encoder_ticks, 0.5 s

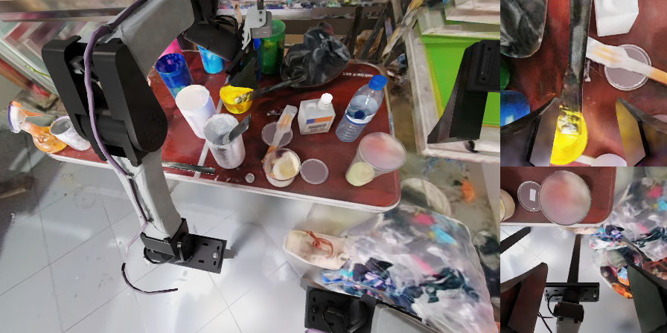R joints -12 87 110 -86 -5 -10, 284 -221 308, 46 6 -89, 15 -99 0, 87. L joints -3 119 111 -63 48 73, 467 160 182, 30 -72 -63, -95 -30 -11, 62. Camera 52 -3 562, 37 21 -90, 33 -94 -9
1913,3032,3298,1065,1991,1929,87,2016,3399,3314,1330,2594,2875,62

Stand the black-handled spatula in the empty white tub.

1913,3032,3298,1065,1991,1929,87,1990,3495,3434,1275,2643,2928,61
